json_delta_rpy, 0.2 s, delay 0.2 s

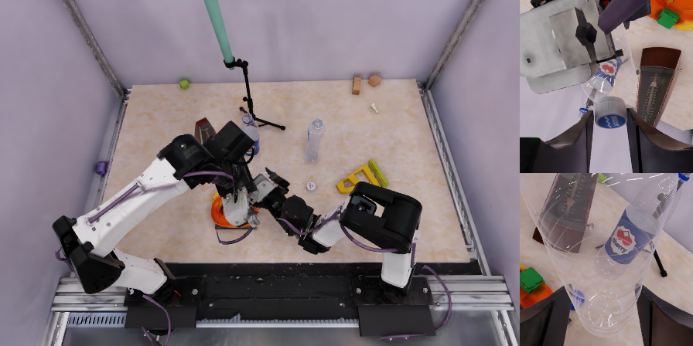R 291 43 130, 82 57 0, 52 -74 43, 58. L 247 90 259, 31 -27 -91, -27 90 -35, 30. Camera -170 12 966, 49 3 -87, 0 -100 -3

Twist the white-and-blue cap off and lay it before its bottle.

{"right": {"grip": 0.20}, "left": {"position": {"x": 1.8, "y": 0.1, "z": 0.8}, "rotation": {"roll": -4.9, "pitch": 6.1, "yaw": 16.9}, "grip": 0.00}}
